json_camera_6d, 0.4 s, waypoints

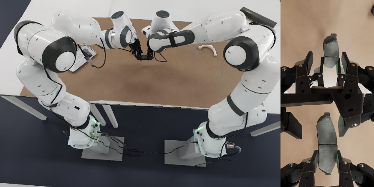R 55 -257 1120, -17 43 88, 3 -90 44, 36. L 7 -257 1098, 36 40 84, -4 -89 45, 57. Camera 969, 1 -45 -89
{"right": {"position": [0.055, -0.257, 1.120], "rotation": [-0.985, -0.099, -0.144, 0.025, -0.895, 0.444], "gripper": 0.036}, "left": {"position": [0.007, -0.257, 1.098], "rotation": [-0.933, 0.194, 0.304, -0.041, -0.894, 0.446], "gripper": 0.057}}

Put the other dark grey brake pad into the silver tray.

{"right": {"position": [0.055, -0.256, 1.120], "rotation": [-0.985, -0.099, -0.145, 0.024, -0.895, 0.445], "gripper": 0.000}, "left": {"position": [0.013, -0.255, 1.116], "rotation": [-0.931, 0.196, 0.309, -0.038, -0.892, 0.450], "gripper": 0.057}}
